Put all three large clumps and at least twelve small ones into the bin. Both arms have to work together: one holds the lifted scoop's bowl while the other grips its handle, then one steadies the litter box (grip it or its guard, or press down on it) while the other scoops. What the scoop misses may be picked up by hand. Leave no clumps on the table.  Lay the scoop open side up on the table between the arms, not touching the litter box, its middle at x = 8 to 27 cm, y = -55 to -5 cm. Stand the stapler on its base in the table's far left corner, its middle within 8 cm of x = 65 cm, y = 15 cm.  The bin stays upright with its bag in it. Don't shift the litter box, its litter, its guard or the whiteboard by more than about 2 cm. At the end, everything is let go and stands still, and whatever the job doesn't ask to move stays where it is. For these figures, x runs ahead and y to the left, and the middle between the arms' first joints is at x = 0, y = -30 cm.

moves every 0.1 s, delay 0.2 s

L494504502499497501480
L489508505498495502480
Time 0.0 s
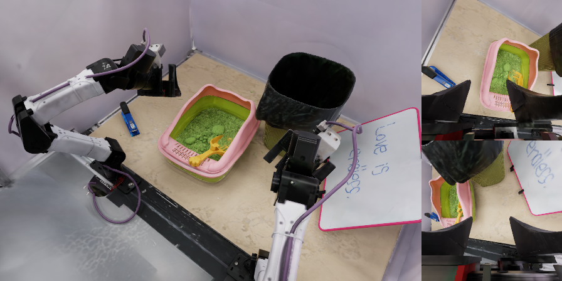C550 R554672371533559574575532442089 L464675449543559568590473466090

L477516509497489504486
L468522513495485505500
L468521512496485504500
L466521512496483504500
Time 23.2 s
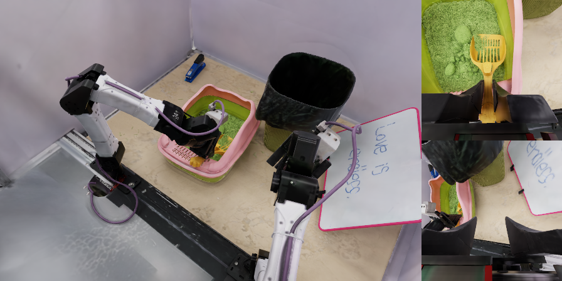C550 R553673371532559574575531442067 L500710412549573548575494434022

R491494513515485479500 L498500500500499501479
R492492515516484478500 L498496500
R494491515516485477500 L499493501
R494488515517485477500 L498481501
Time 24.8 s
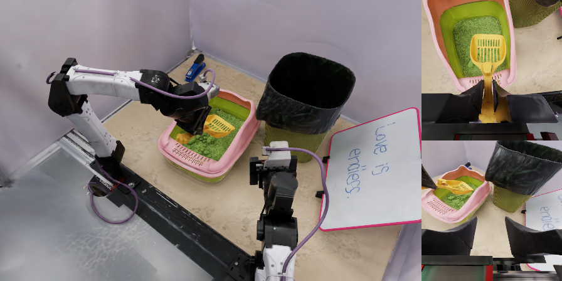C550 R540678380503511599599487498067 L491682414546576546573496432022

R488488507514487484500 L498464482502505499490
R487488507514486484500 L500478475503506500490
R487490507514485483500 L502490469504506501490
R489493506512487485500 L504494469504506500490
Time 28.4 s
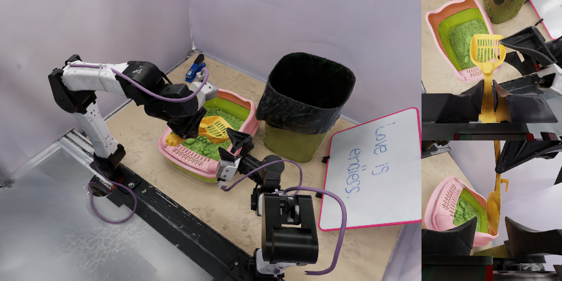C550 R507680400422490562531408525067 L489667396554574540560500420022

R501499503
hold
hold
hold
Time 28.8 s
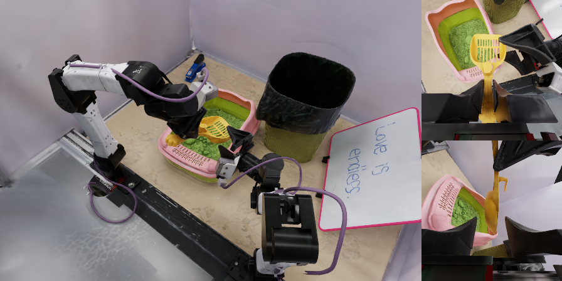C550 R508679402423491563531408525067 L488667396554574540560500420022

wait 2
R499501501501499503494
R498502502502498505494
R498502502502498505488
R498499500502499504488
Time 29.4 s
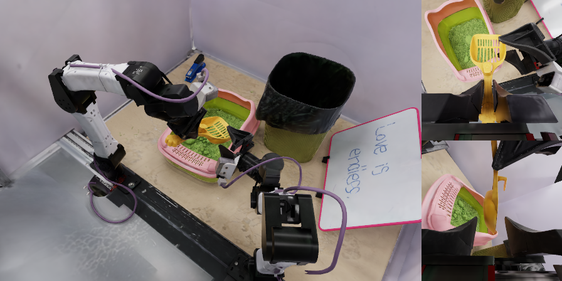C550 R508680402423490563532408525063 L488667396554574540560500420022

R499493496503499503488
R499494496502499502488
R499497496501499502488
R499499497500499502488
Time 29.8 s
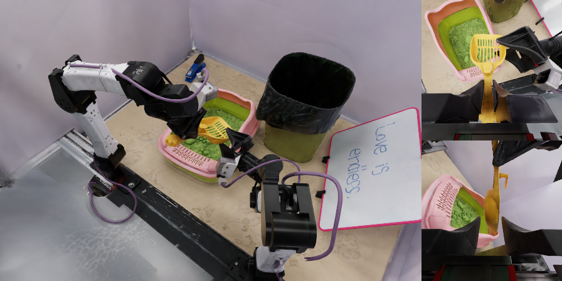C550 R508680403423488563534409524047 L488667396554574540560500420022

R499500497500499501488
R499502498499500501488
R499501497501500500488
R499500498501500500488
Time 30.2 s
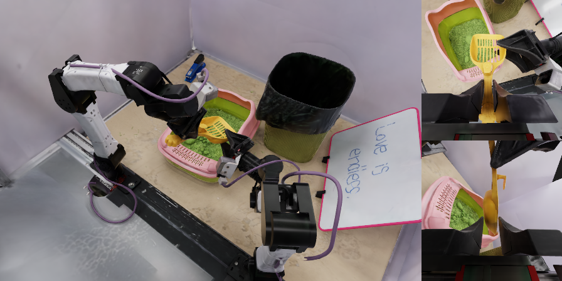C550 R508680403423487562535410524031 L488667396554574540560500420022

R499499498501500500488
R500499499501500500494
R500499499501500500494
R500499499501500499494 L500500501500499500525
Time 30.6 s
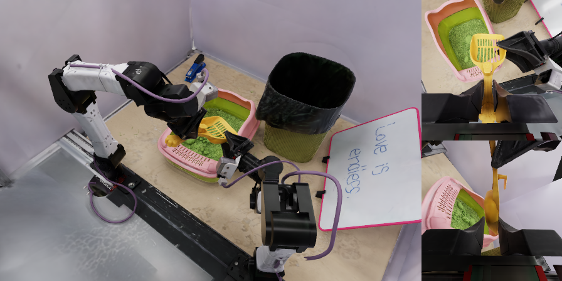C550 R508680403423486562536410524027 L488667396554574540560500420022

R500499500501500499504 L500500501500499500525
L500500501500499500523
hold
R500502500
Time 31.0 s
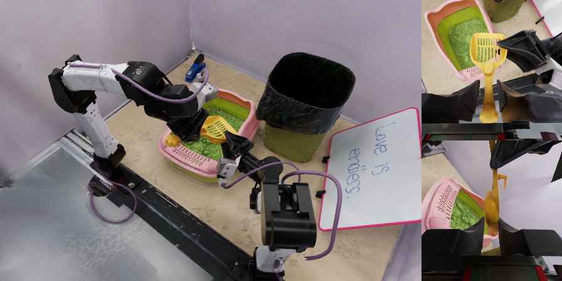C550 R507679402423485562536409523027 L488667396553574540560501420045

R500503500
R500503500
R500503500 L501499500502499496500
R500502500 L502499500505499493500
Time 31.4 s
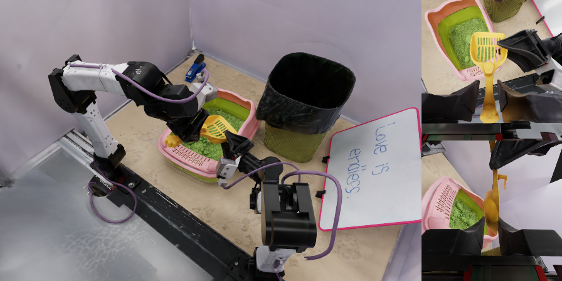C550 R508679402423485562535409522027 L488667396553574540560501420046

L502499501510499487500
L504494502514499480500
L506490504515498476500
L509486506514496475500
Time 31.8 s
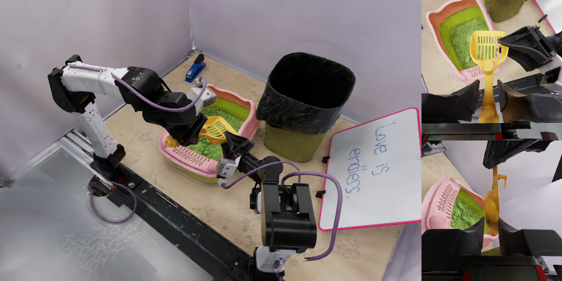C550 R508680403423486562535409523027 L487670395555571543559504419046

L511485506510496480500
L510488505506496486500
L508490504504496491500
L506491503502498494500
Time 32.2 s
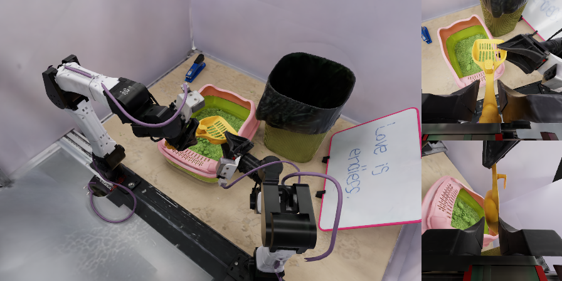C550 R508680403423487563535409524027 L487669396566555550559503419046

L504492502502498495500
L504494501501499496500
L503495501501499496500
L502496501
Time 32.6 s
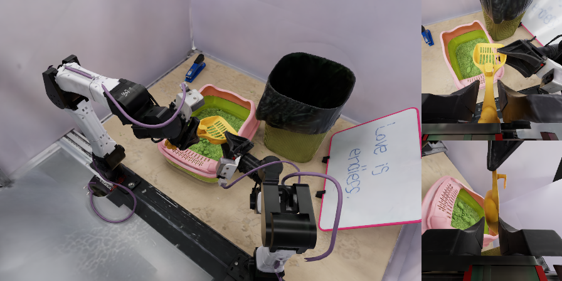C550 R508680403423487563535409524027 L488668396568552553560502420046

L500498501
hold
hold
hold
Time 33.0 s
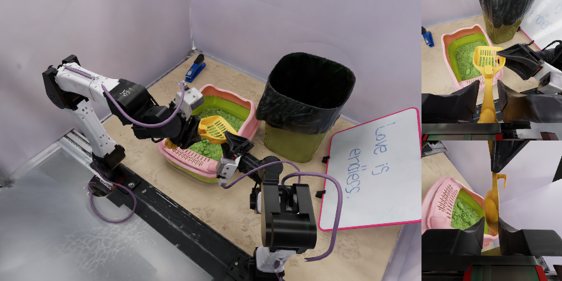C550 R508680402423487562535409524027 L489667397569549554561501421046

hold
hold
L500501500500500501460
L500501500500500501460
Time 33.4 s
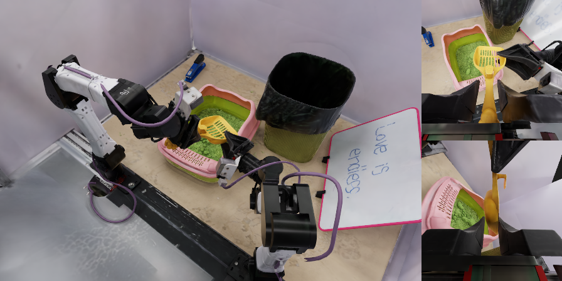C550 R507680402423486562535409524027 L489667397569549554561500421046

L500501500500500501467
L499501500500500501477
L499501500500500501477
L499501500500500501477
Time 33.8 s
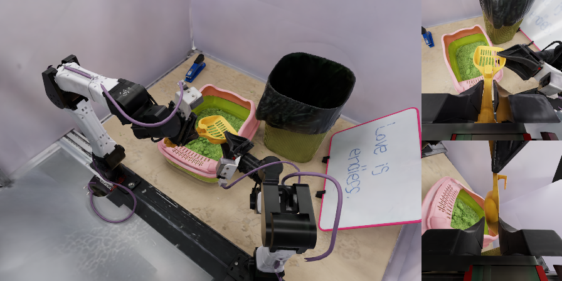C550 R507680402423486562535409524027 L489667397569549554561500421024

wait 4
R500500501500500500540
R500500501500500500540
R500500501500500500540
R500500501500500500514 L502499498
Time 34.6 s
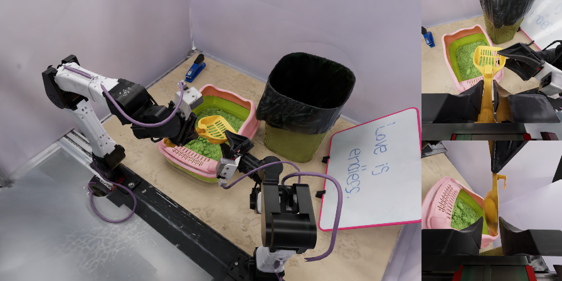C550 R507680402423486562535409524050 L488667397569549554561501421024

R504501498500500500510 L500498500
R508502494 L496498503
R515505487499500499500 L491498509497499501490
R522509480498500498500 L485499516495498503490
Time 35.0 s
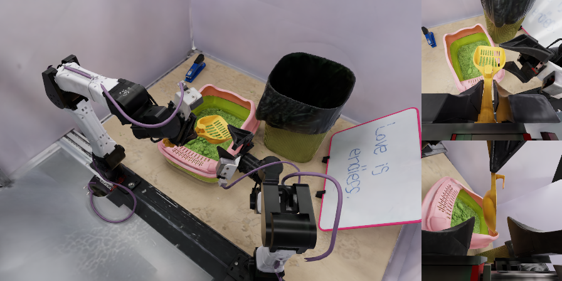C550 R507680402423486562535409523078 L488667397568549554561503421024

R520516475495501492500 L484502520489496507490
R513519474492502488500 L486505523485494510490
R504525477488502482500 L490508521482493513490
R501538480483504478500 L493509516479494514490
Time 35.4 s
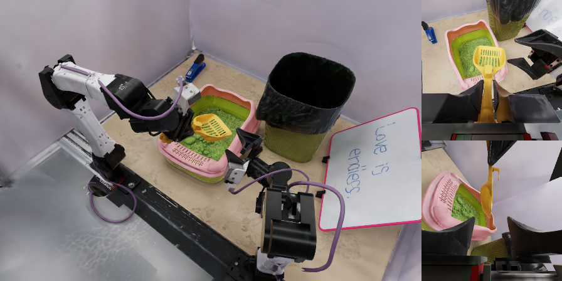C550 R514680399424487564534409522078 L485667400566553554563502422024

R502553485477506477500 L495511512478494515490
R502558488474508475500 L496514510477495516490
R501557488474509473500 L495514509477495516490
R499554486475509472500 L495513508477496516490
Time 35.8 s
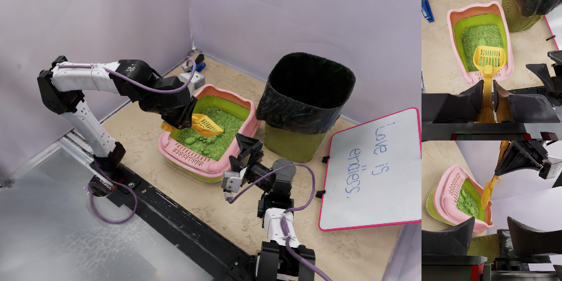C550 R515679392426504567516404523078 L483670410549572549573497432024

R497554488476510471500 L495511508476496515490
R497552490478510471500 L495510508476496515490
R497545491480511470500 L494511509476496514490
R500539494482512470500 L494511508476496514490
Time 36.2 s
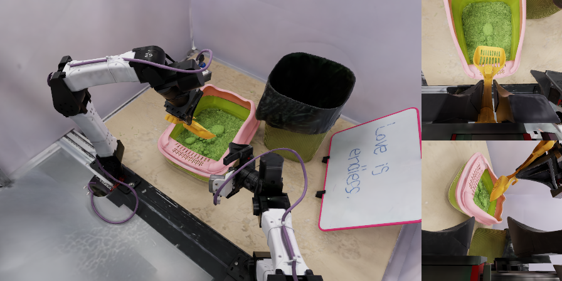C550 R512687389434529569498407537078 L482674415533586538580496440024

R502535497484512471500 L494513509477496514490
R504533500486512473500 L495513510477496513490
R505532506490510479500 L496511508481497510490
R504528510493509485500 L496507504485499507490
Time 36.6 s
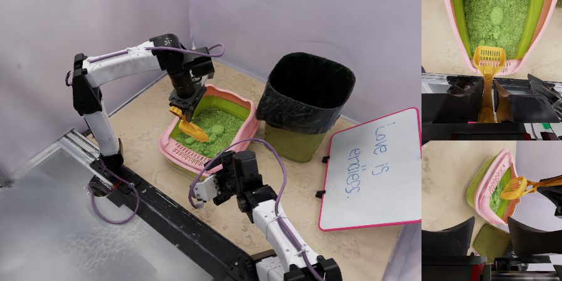C550 R506698386450558564475419553078 L481679422513597519587498450024

R505519510496507491500 L498501499490501503490
R501511512499505495500 L498497496493502500490
R497504514502502498500 L499496496496502499490
R494503515 L499496497497501499490
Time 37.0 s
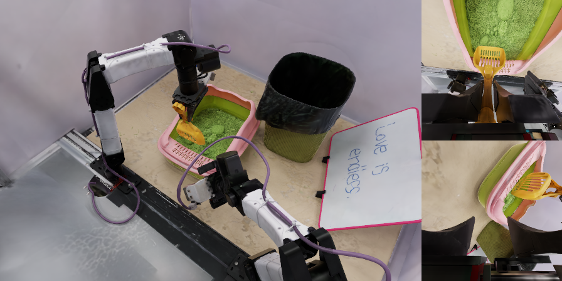C550 R507708387464571561467430563078 L480683425504600508589500454024

R493503513 L500496498
R493501512 L500496498
R493501511 L500497499
R493503510
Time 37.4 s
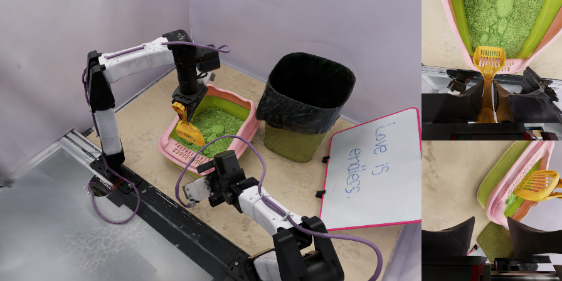C550 R507710390467571561467430563078 L480682425504600506588499453024

R492504510
R493502508
R494501506
R496499505
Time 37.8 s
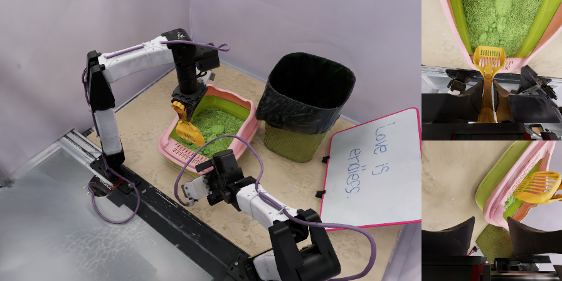C550 R505712392466571562467429562078 L480682424505600504588498453024

R496499504
R497500503
R497500503
R497500503
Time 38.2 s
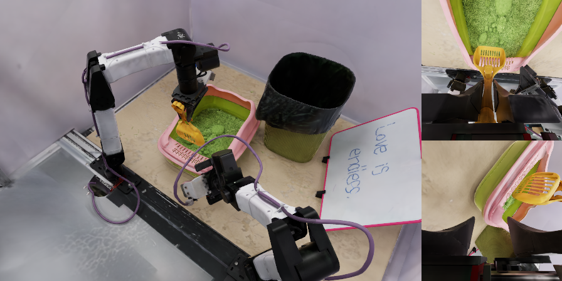C550 R505711393466570562467429562078 L480682424505600504588498453024

R498499502
R498497502
R499498501
hold
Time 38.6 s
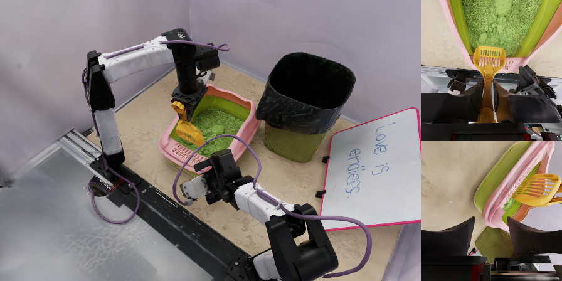C550 R504712393466570562466429562078 L480682424505600504588498453024

hold
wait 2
R501500500500500500494 L500502500497501501490
R501500500500500500494 L499505501494502502490
R501500500500500500488 L497512505490504505490
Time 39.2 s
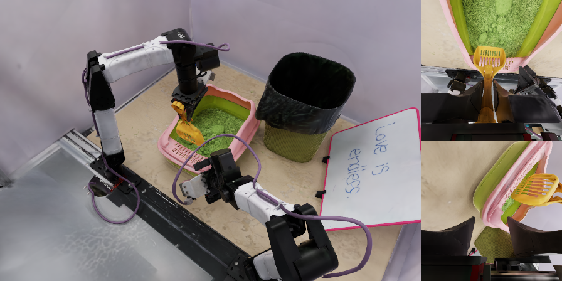C550 R504711393465570563467429561077 L480682424505600504588497453024

R501500500500500500488 L494519507487507509490
R501500500500500500488 L496522508487507510490
R501500500500500500488 L498522506488507510490
R501500500500500500488 L501518503491505507490
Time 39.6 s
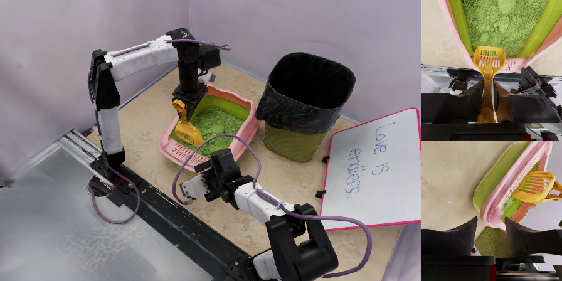C550 R504711393465570563467429561063 L479685427500600497588498452024

R501500500500500500488 L502514501492504506490
R500500500500500500488 L501511501494503504490
R500500500500500500494 L502510502494502504490
R500500500500500500494 L503508506498501502490
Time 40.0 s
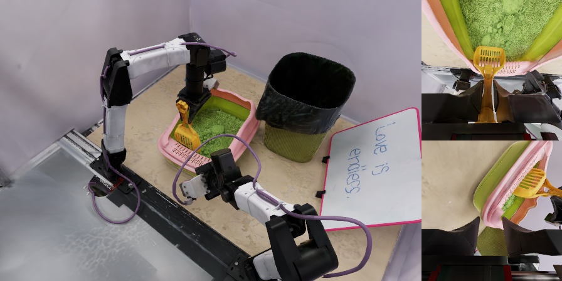C550 R504712393465570562467429562053 L480691430492599489586501449024

R500500500500500500494 L506508511501500500490
R500500500500500500504 L508507514507499496490
L511506517512498493490
L510506514515498491490
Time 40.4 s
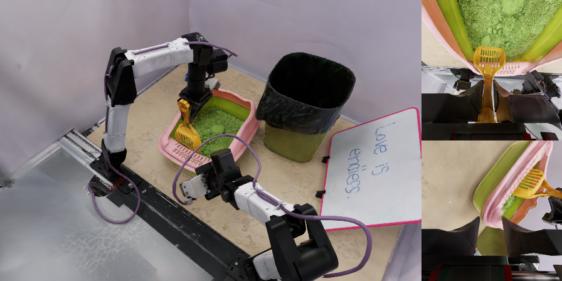C550 R504712393465570562467429562052 L481692431491599487586501448024

L508505511519498489490
L507505509521497487490
L507506509524497487490
L508506511524496487490
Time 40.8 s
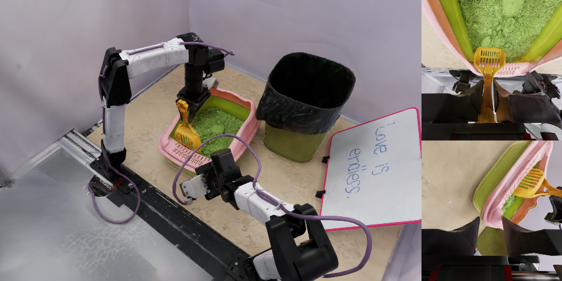C550 R504712393465570562467429562052 L480692430496600491586499449024

L510507512524495487490
L511508514524495487490
L509508510522495488490
L505506503518496489490
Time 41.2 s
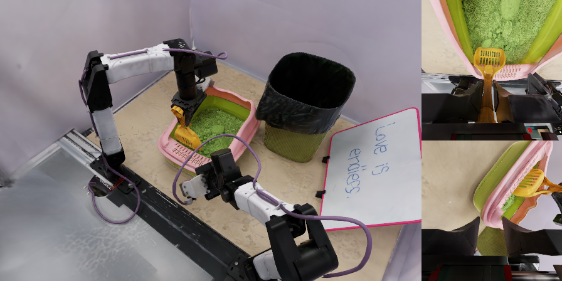C550 R504712393465570562467429562052 L478692429506600507586499449024

L504504502517495489490
L504504502514495490490
L503505502512496492490
L504505503511496492490
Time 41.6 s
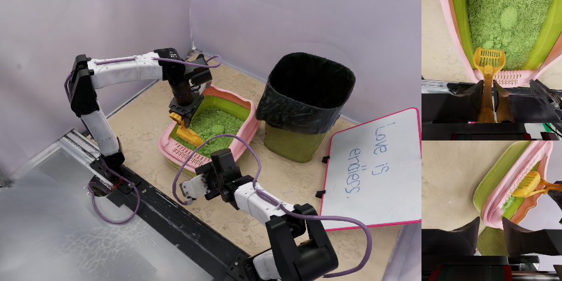C550 R504712393465570562467429562052 L478694428513597522587500450024

L504505503511496493490
L504505502511496492490
L504505503511496492490
L504505503511496492490
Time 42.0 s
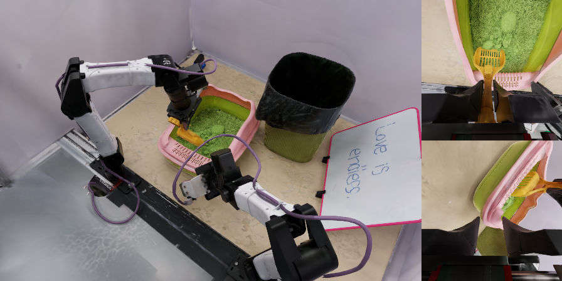C550 R504712393465570562467429562052 L477695428517594529587499451024

L505505504511496492490
L506505505511496492490
L507506506510496491490
L508506507510496491490
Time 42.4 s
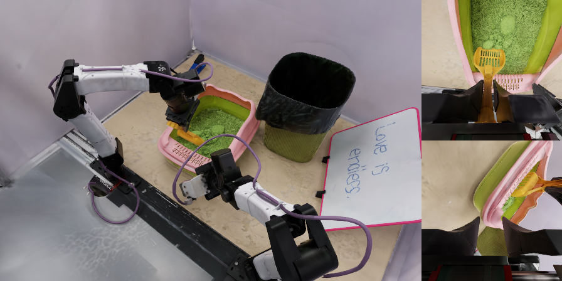C550 R504712393465570562467429562052 L477696427521591536587499451024

L508506508510496491490
L511506509510496491490
L513507511510496491490
L517508516509496491490
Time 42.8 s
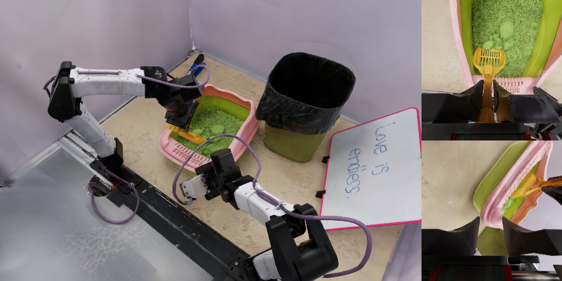C550 R504712393465570562467429562052 L478698428525587542588498452024

L520508520509495491490
L520508523508495493490
L520508524507496495490
L517509523506496496490
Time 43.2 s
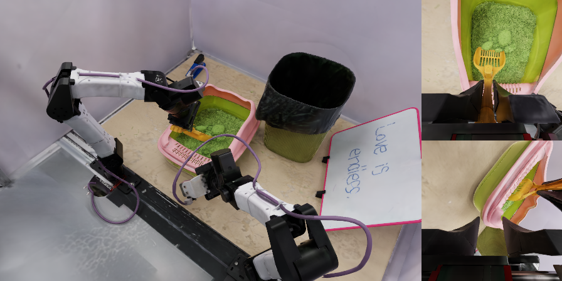C550 R504712393465570562467429562052 L481699430529583548589495454024

L514509520505497498490
L511507517505498499490
L509507515504498499490
L508506514504498500490
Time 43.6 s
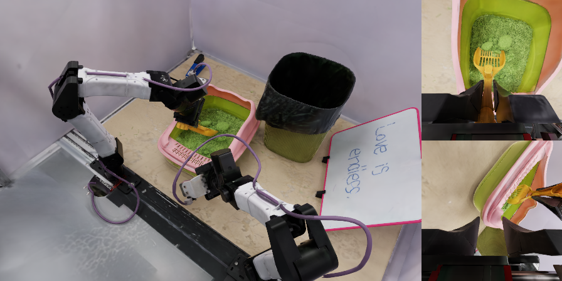C550 R504712393465570562467429562052 L485700436530580551590493457024

L507506513504498500490
L505507512503499501490
L504507512503499502490
L503506510502499502490
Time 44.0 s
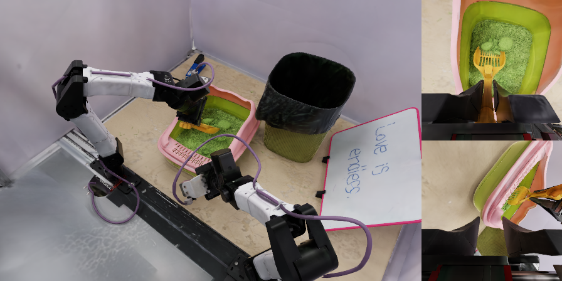C550 R504712393465570562467429562052 L487701438530579553591494458024

L502505507
L501505505
L500504504
L500504504
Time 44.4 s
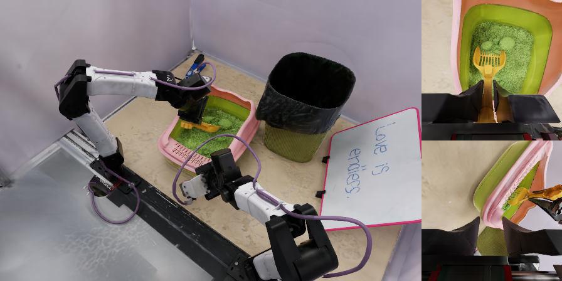C550 R504712393465570562467429562052 L488702440529579554591495458024

L500504504
L500504503
L500503503
L500503502
L499503501
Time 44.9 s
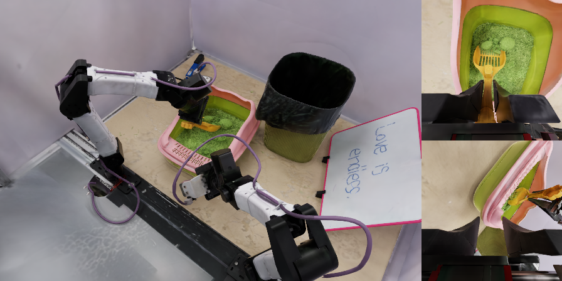C550 R504712393465570562467429562052 L488702441529579554591495458024

L499502500
L498502500
L498502499
L498502499
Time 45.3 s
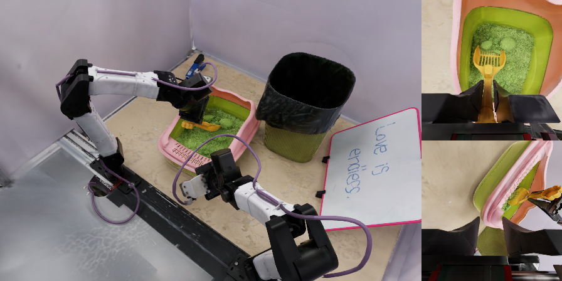C550 R504712393465570562467429562052 L488702441529578555591496459024

L498502499
L498502499
L498501499
L498501499
L498501499
L498501499
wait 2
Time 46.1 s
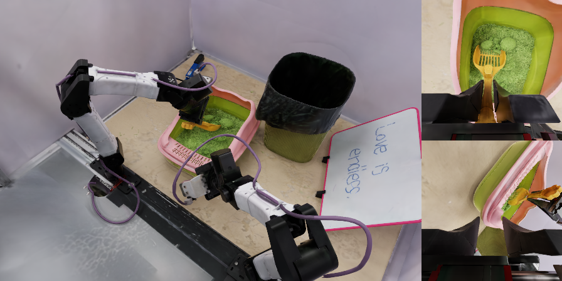C550 R504712393465570562467429562052 L488703441529578555591496459024

hold
L502500502500499500490
L505500504500498501490
L514499511501498500490
L522499518503497499490
L529496527505497495490
L533493532507498492490
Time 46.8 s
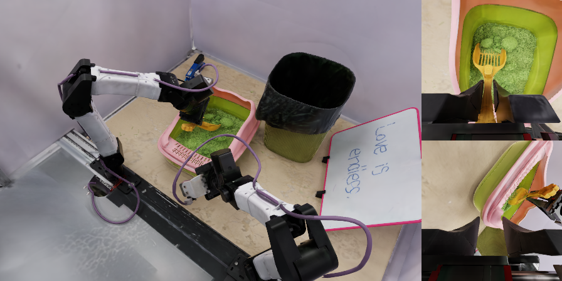C550 R504712393465570562467429562052 L489704442526579555591498459024

L532491533510499490490
L533489532513499489490
L528489524515500488490
L523489518516499487490
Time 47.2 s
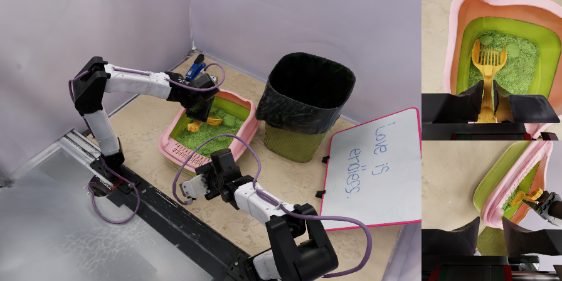C550 R504712393465570562467429562052 L493707449525577559593499462024

L516489512518498487490
L513485510520497486490
L509477506520498486490
L505470501520499487490
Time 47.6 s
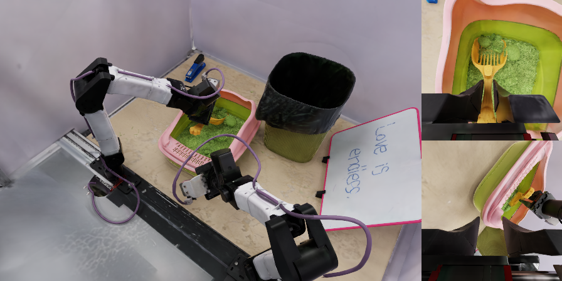C550 R504712394466570563467429562052 L495711450528571565592500460024

L501458490517504488490
L500448482514508489490
L497442480511512489490
L492443481508513490490
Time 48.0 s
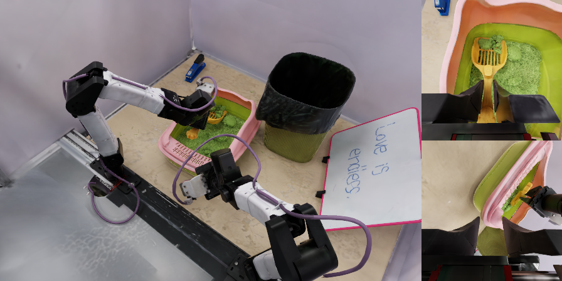C550 R504712394466570563467429562052 L492709448532560573591503458024

L487455482506512494490
L489458482506513495490
L495457481506514495490
L498454481507515494490
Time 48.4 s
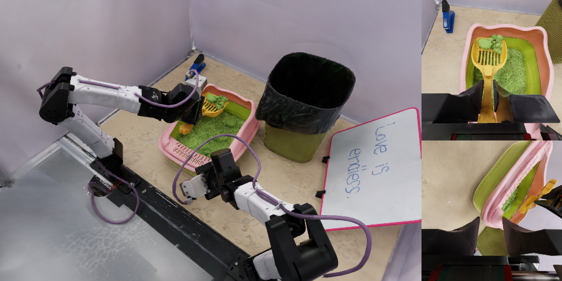C550 R504712394466570563467429562052 L488694442545551574586498449024

L504448481507515492490
L510442482507515489490
L515436482507515487490
L516440485506513487490
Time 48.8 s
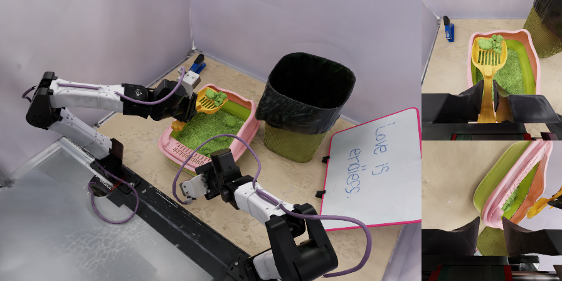C550 R504712394466570563467429562052 L485685438554546571579500439024

L515438484507513486490
L515436483507514486490
L515430481507515485490
L514434483506513485490
